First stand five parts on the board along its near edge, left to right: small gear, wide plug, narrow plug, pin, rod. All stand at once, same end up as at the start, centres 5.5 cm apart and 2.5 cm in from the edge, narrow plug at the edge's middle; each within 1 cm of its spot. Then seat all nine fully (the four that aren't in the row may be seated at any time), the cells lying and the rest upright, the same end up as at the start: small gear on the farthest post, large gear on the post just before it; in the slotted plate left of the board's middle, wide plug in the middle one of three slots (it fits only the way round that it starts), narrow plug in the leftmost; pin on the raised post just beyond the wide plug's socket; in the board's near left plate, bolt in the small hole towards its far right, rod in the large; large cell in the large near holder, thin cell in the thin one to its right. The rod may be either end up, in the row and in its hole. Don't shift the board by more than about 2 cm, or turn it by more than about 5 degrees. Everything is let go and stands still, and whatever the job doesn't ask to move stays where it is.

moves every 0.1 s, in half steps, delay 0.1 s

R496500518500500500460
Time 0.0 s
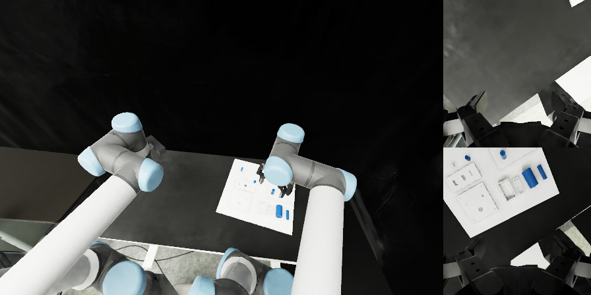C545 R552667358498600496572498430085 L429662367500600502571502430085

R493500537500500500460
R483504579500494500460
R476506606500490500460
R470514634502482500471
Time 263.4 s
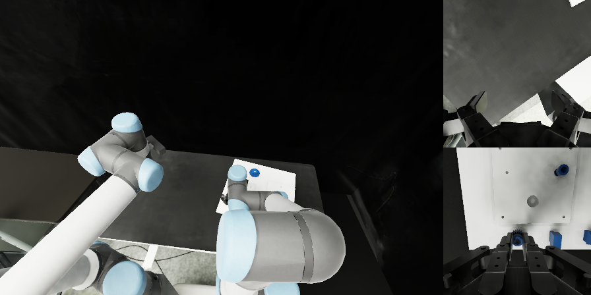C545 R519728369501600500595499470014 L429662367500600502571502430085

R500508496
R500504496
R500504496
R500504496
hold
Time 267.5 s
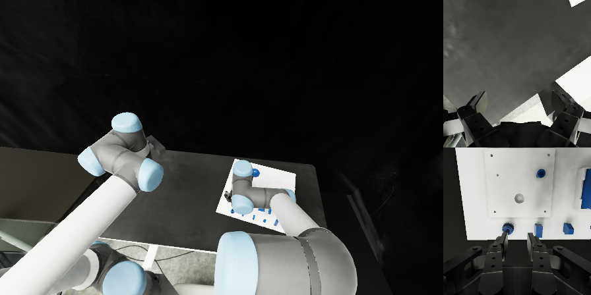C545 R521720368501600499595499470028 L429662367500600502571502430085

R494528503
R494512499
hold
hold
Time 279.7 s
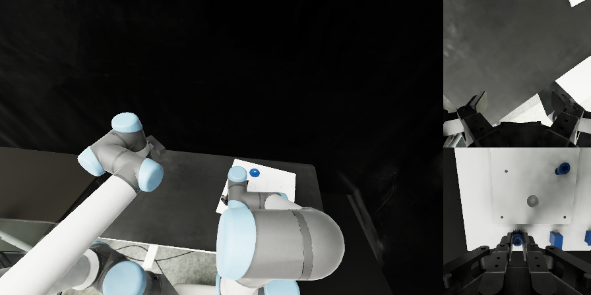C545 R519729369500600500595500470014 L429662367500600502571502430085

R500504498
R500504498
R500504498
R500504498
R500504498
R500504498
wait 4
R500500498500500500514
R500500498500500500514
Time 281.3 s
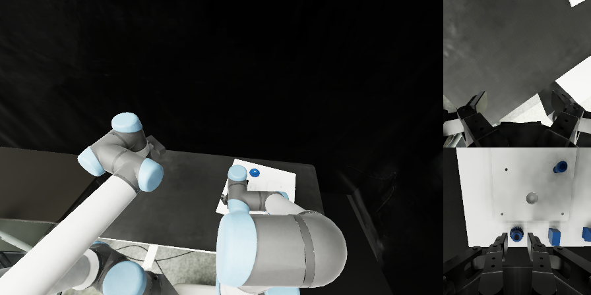C545 R519726368500600499595499470028 L429662367500600502571502430085

R593418474
R615436468
R634464464
R636476460
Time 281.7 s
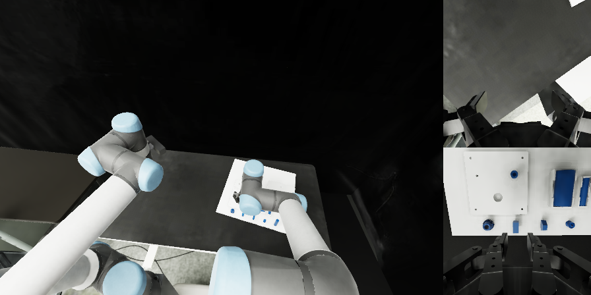C545 R535713363500600499595499470028 L429662367500600502571502430085

R638492458
R638496458
R620514463
R601524467
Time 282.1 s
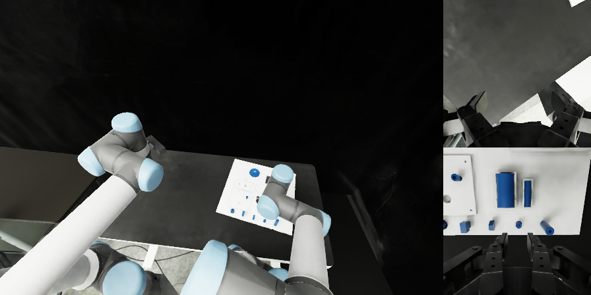C545 R560712356500600500595500470028 L429662367500600502571502430085

R560534479
R531534491
R506524499
R502510498
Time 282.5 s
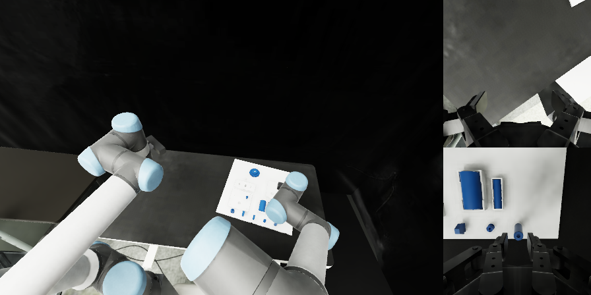C545 R571717353500600500595499470028 L429662367500600502571502430085

hold
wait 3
R488484505
R475468508
R428462524
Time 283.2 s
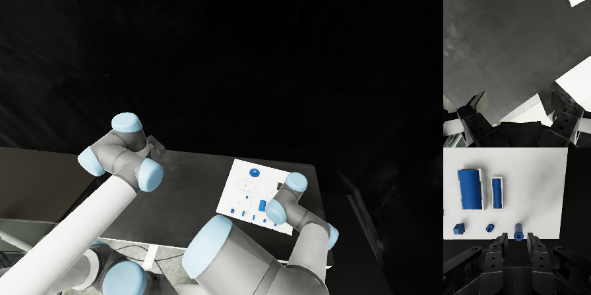C545 R570717353500600499595500470028 L429662367500600502571502430085

R390468536
R355482547
R351492549
R347508549
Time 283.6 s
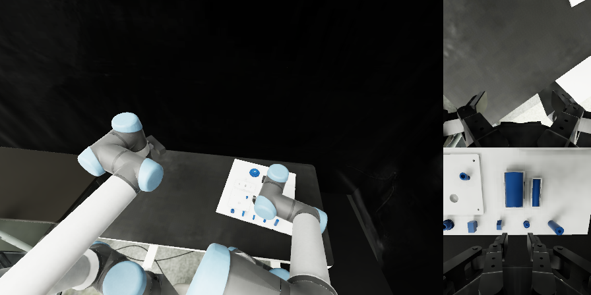C545 R550712359500600499595500470028 L429662367500600502571502430085

R349518551
R372540543
R392558539
R438560523
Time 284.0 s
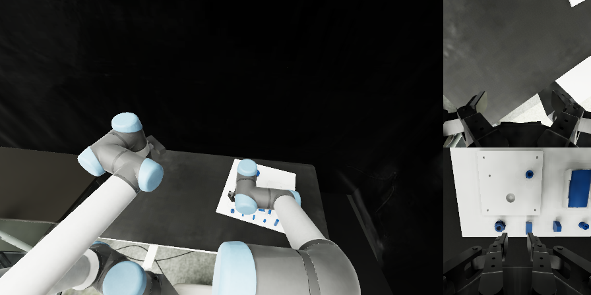C545 R525717367500600499595499470028 L429662367500600502571502430085

R467552513
R494526503
R496512502
hold
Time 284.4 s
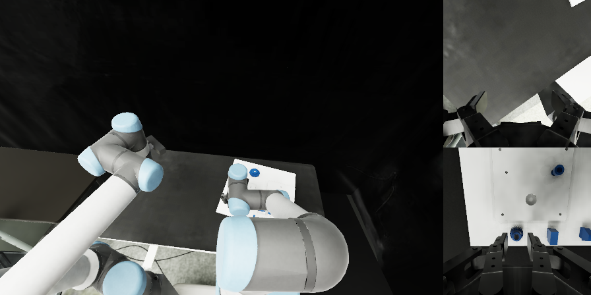C545 R519725369501600500595499470028 L429662367500600502571502430085

hold
R498510502
R498522502
R498526502
R498522500
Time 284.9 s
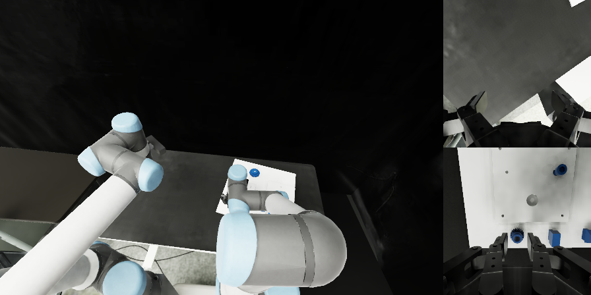C545 R519727369501600500595499470028 L429662367500600502571502430085

R500512500
R500506498
hold
hold
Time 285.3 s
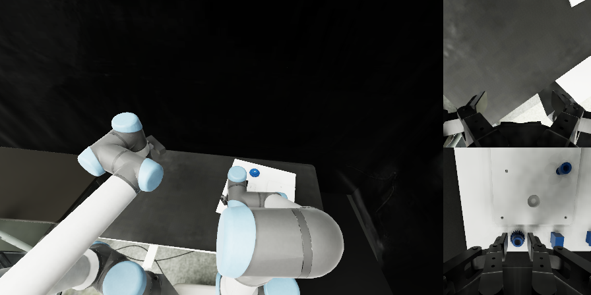C545 R518729369501600500595499470028 L429662367500600502571502430085

R500500498500500500473
R500500498500500500473
R500498500500500500475
R500498500500500500487
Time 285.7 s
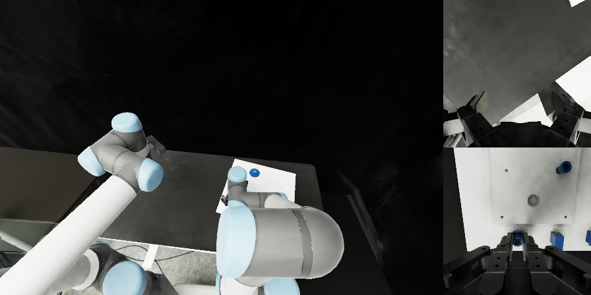C545 R518729369501600500595499470013 L429662367500600502571502430085

R500480500500500500487
R500462500500500500487
R500444502
R500442504
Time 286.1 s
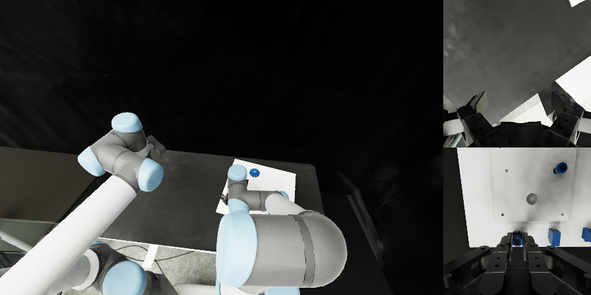C545 R518725369501600499595499470014 L429662367500600502571502430085

R500460504
R500482504
R500496502
R500496502
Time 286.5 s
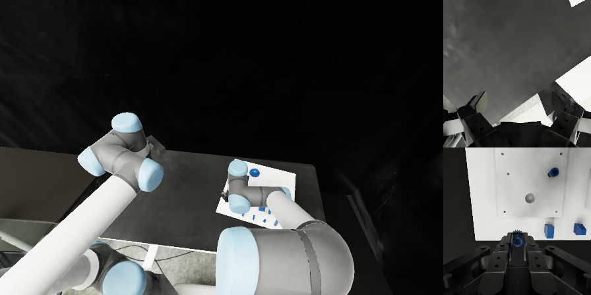C545 R518720369501600499595499470014 L429662367500600502571502430085

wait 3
R500514502
R502532500
R500548498
R500550498
R500538498
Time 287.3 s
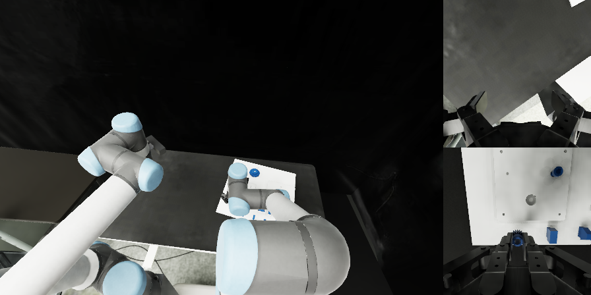C545 R519725369501600500595500470014 L429662367500600502571502430085

R500526498
R500512498
R500508498
R500504496
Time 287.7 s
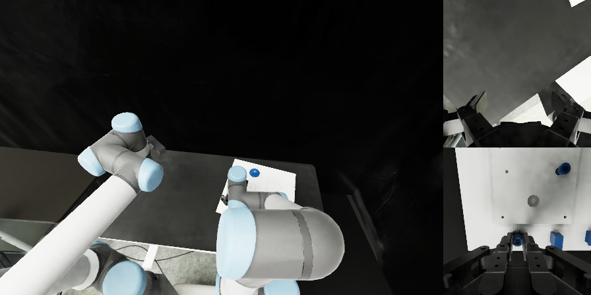C545 R518729369501600500595500470014 L429662367500600502571502430085

R500504496
hold
hold
hold
R500502500500500500514
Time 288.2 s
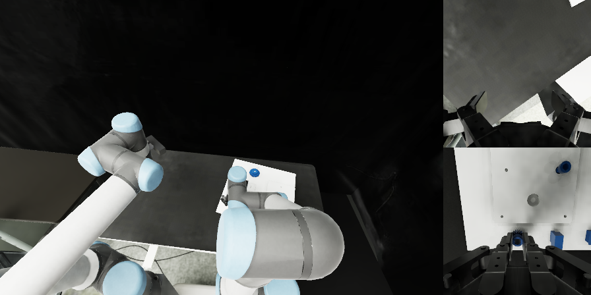C545 R518729369501600500595499470014 L429662367500600502571502430085

R500500500500500500514
R502482500500500500514
R502464500500500500505
R529432495
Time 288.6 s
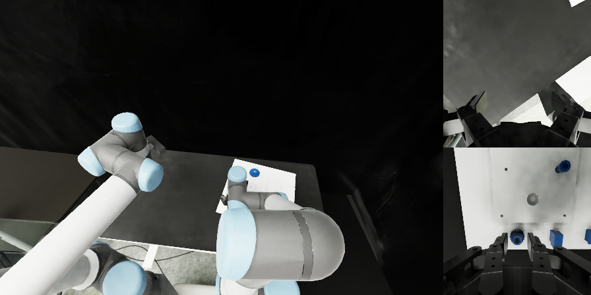C545 R519728369501600499595499470028 L429662367500600502571502430085

R553414487
R595418474
R615438468
R634464462
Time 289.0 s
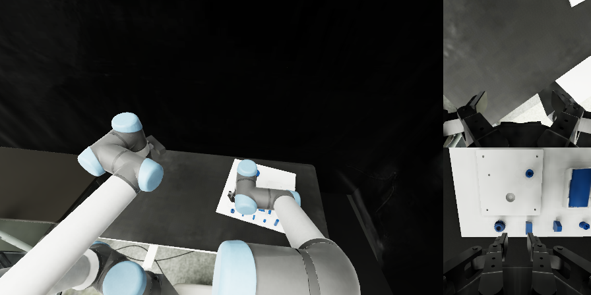C545 R530715365500600499595499470028 L429662367500600502571502430085

R636476462
R636492458
R636498458
R620514463
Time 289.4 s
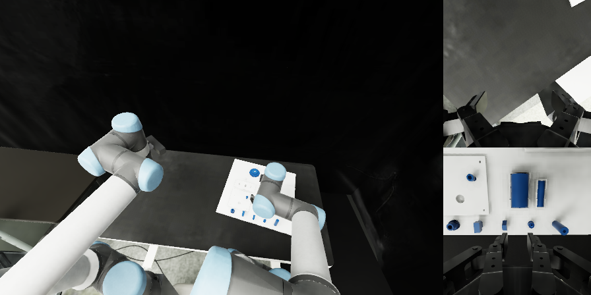C545 R554711358500600500595499470028 L429662367500600502571502430085

R603526469
R560534481
R531536489
R506522497
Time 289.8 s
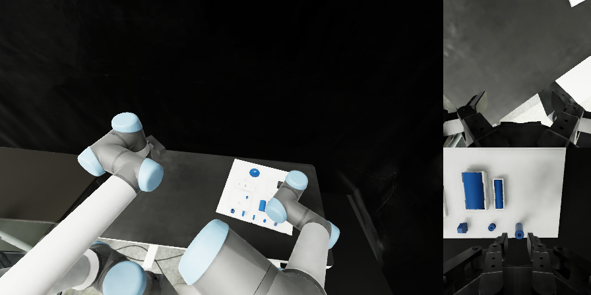C545 R571716353501600500595499470028 L429662367500600502571502430085

R502510498
R500500500
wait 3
R488484503
R475468508
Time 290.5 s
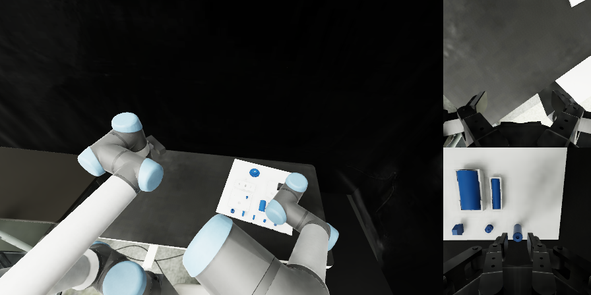C545 R571718353500600500595500470028 L429662367500600502571502430085

R428462524
R390468536
R355482545
R351492547
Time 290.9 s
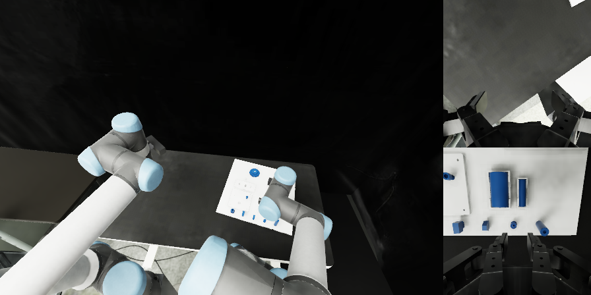C545 R557712357500600500595500470028 L429662367500600502571502430085

R347508549
R349516549
R370540543
R392558537
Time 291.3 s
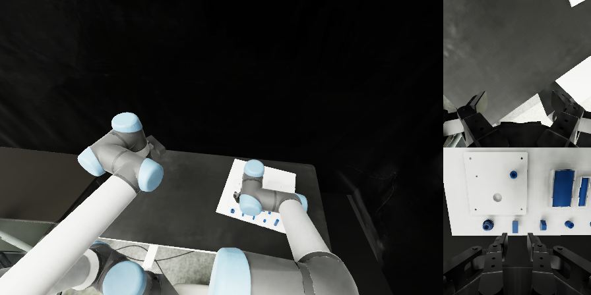C545 R533714364500600500595500470028 L429662367500600502571502430085

R438562523
R469550513
R496526504
R498512502
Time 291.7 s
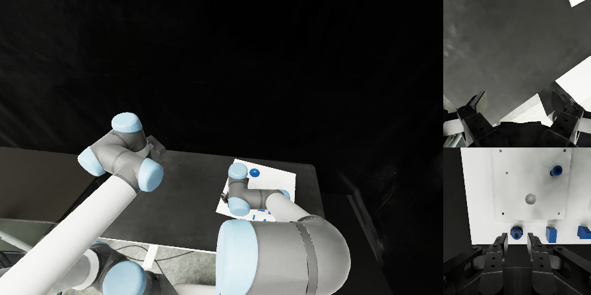C545 R519724369500600500595499470028 L429662367500600502571502430085

hold
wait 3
R500510500
R500520500
R500526500
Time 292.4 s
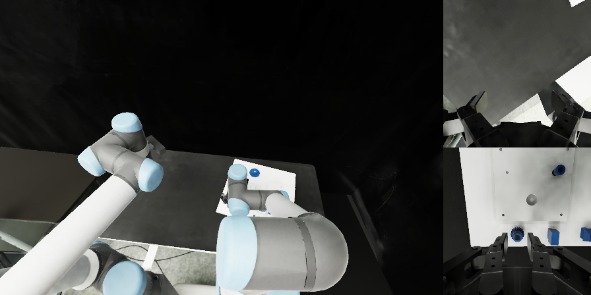C545 R519726369500600500595500470028 L429662367500600502571502430085

R500522500
R500514500
R500506498
hold
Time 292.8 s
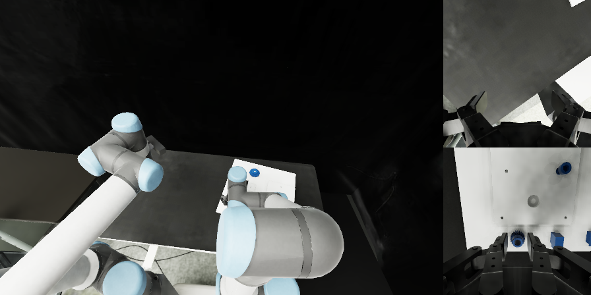C545 R519729369500600500595500470028 L429662367500600502571502430085

hold
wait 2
R500498500498500500473
R500498500498500500473
R500498500500500500474
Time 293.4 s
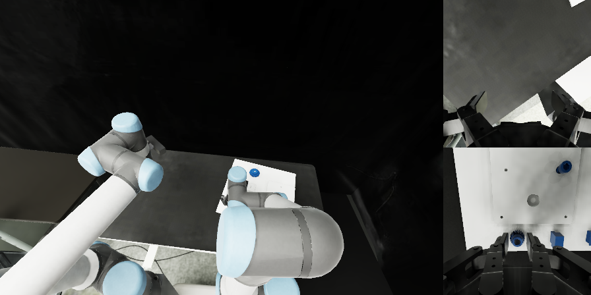C545 R519729369501600499595499470019 L429662367500600502571502430085

R500498500502500500487
R500480500500500500487
R500462500500500500487
R500446502
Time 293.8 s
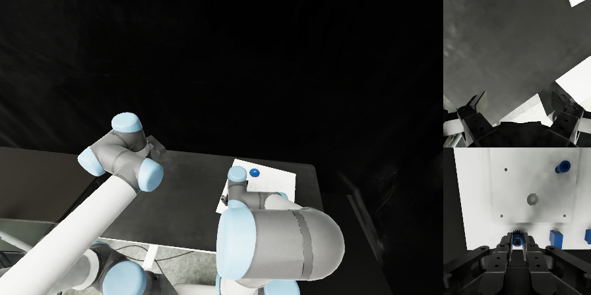C545 R519728369501600499595499470014 L429662367500600502571502430085

R500442504
R500460504
R500480504
R500496504
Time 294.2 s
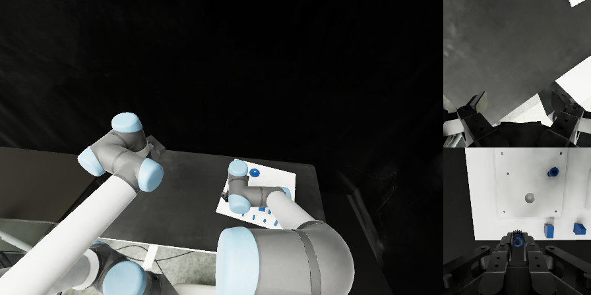C545 R519720369501600499595499470014 L429662367500600502571502430085

R500498504
R500498504
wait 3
R500514500
R500532500
R500546498
R500550498
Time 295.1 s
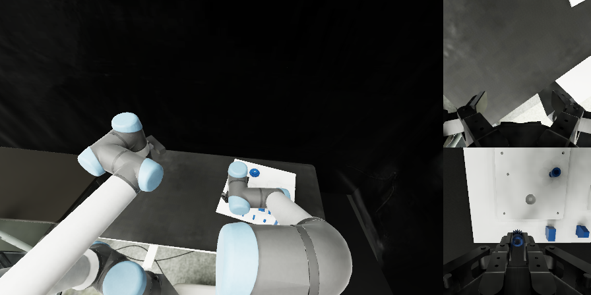C545 R519723369501600500595499470014 L429662367500600502571502430085

R500538498
R500526498
R500512498
R500508496
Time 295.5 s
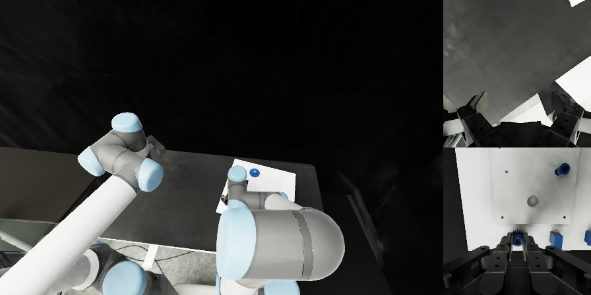C545 R519729369501600500595499470014 L429662367500600502571502430085

R500504496
hold
hold
hold
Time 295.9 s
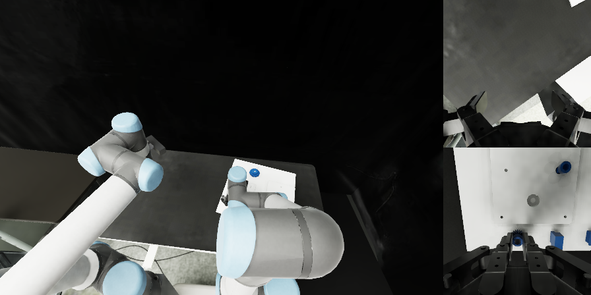C545 R519729369501600500595499470014 L429662367500600502571502430085

hold
R500500500500500500514
R500500500500500500514
R500482500500500500514
R502464498500500500505
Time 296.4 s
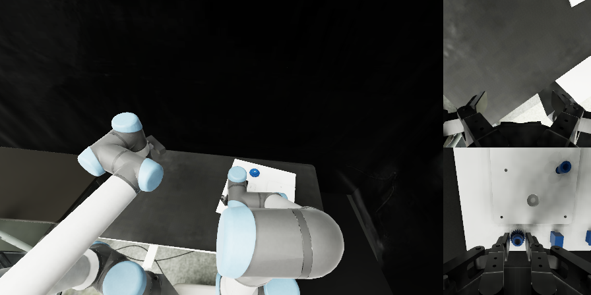C545 R519729369501600500595499470025 L429662367500600502571502430085

R527432492
R553412487
R593418476
R615436470
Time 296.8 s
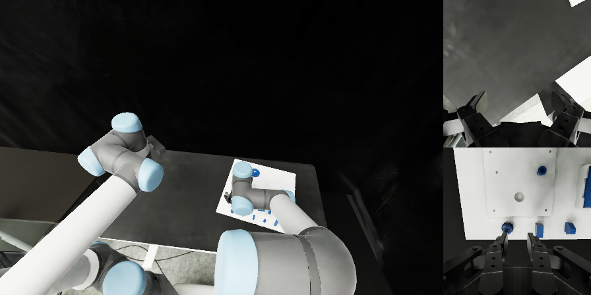C545 R525718366501600499595499470028 L429662367500600502571502430085

R634464464
R636474462
R638492460
R638498458
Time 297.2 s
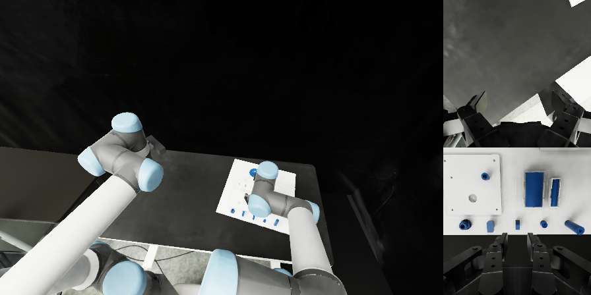C545 R548711360500600499595499470028 L429662367500600502571502430085

R620514463
R601524467
R560534481
R533534491
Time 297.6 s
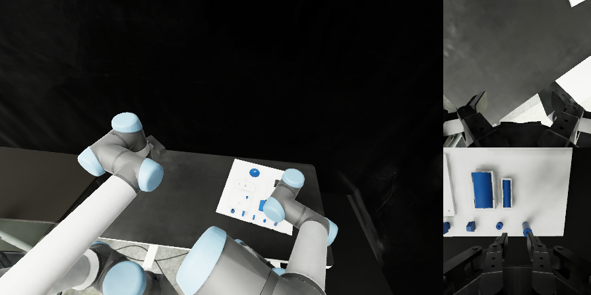C545 R569714353501600500595499470028 L429662367500600502571502430085

R506522499
R504510498
hold
hold
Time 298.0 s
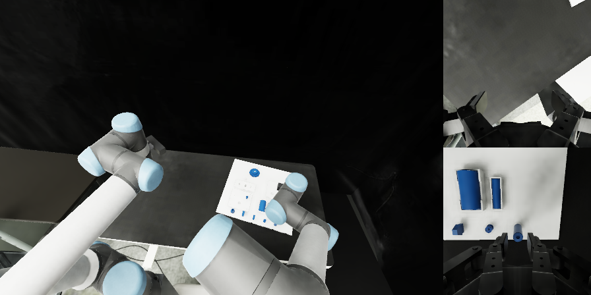C545 R571718353500600500595499470028 L429662367500600502571502430085

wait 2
R488482505
R475466508
R428462524
R390468536
R355482547
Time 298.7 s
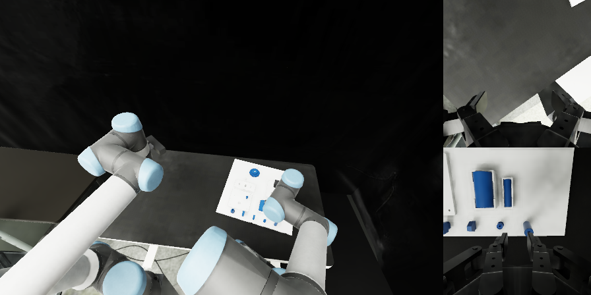C545 R563713355500600500595500470028 L429662367500600502571502430085

R351492549
R347510549
R349518549
R370540543
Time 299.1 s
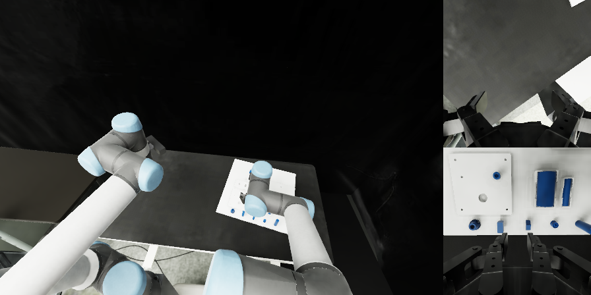C545 R536713363500600500595499470028 L429662367500600502571502430085

R392556537
R438558523
R469550513
R493526505
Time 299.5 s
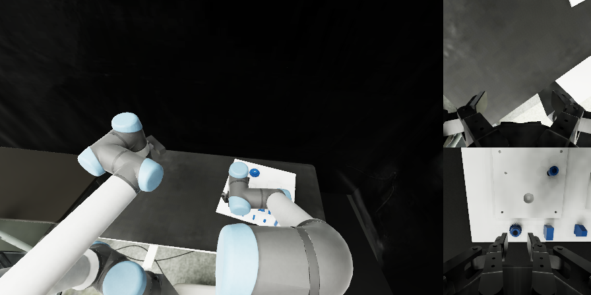C545 R519723369500600500595499470028 L429662367500600502571502430085

R498512502
hold
hold
R498508502
R498520502
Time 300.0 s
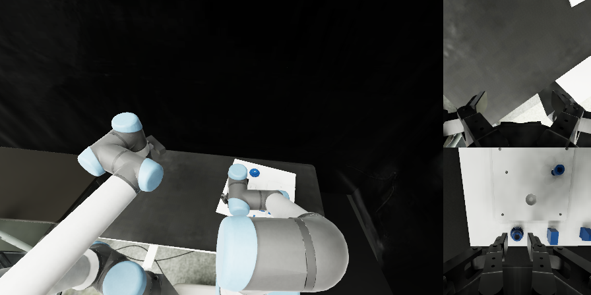C545 R519725369501600500595499470028 L429662367500600502571502430085

R500526500
R500522500
R500512500
R500506500
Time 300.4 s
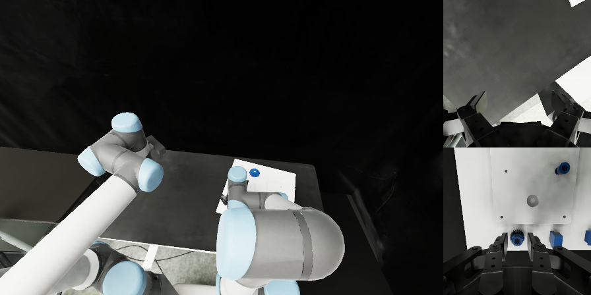C545 R519729369501600500595500470028 L429662367500600502571502430085

hold
hold
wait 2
R500498500500500500473
R500498500500500500473
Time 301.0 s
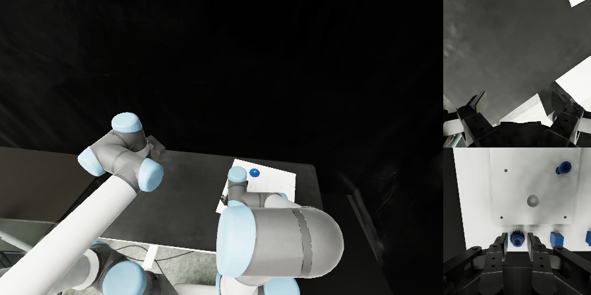C545 R519729369501600500595499470027 L429662367500600502571502430085

R500498500500500500475
R500498500500500500487
R500478500500500500487
R500460500500500500487
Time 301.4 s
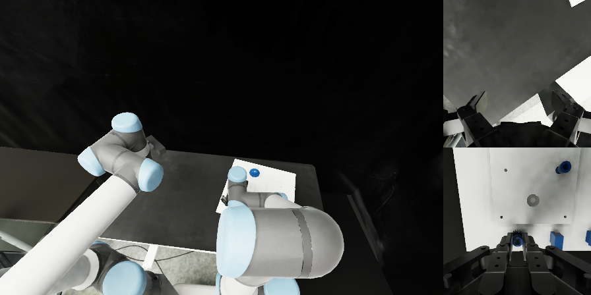C545 R519729369501600500595499470014 L429662367500600502571502430085

R500444502
R500442504
R500460504
R500480504
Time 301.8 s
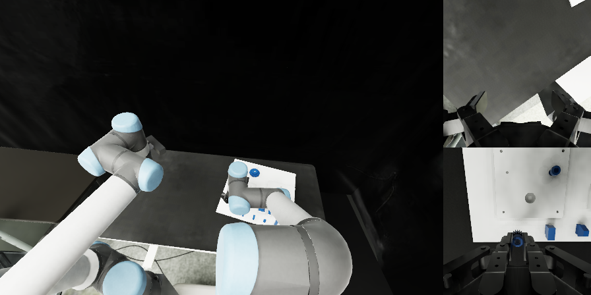C545 R519721369501600499595499470014 L429662367500600502571502430085

R500496504
R500496504
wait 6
R500516498
R500532498
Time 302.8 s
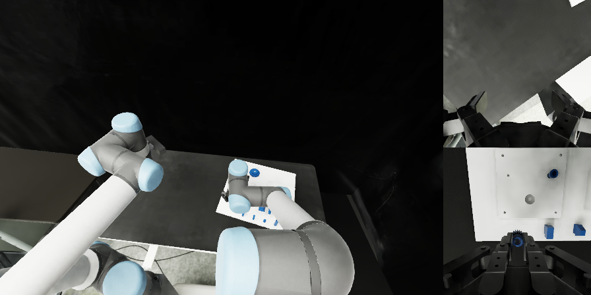C545 R519720369501600500595499470014 L429662367500600502571502430085

R500548496
R500552498
R498542496
R498528496
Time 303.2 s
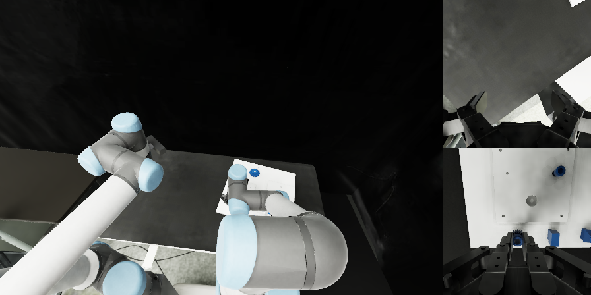C545 R519727369501600500595500470014 L429662367500600502571502430085

R501514494
R500510496
R500506496
R500504496
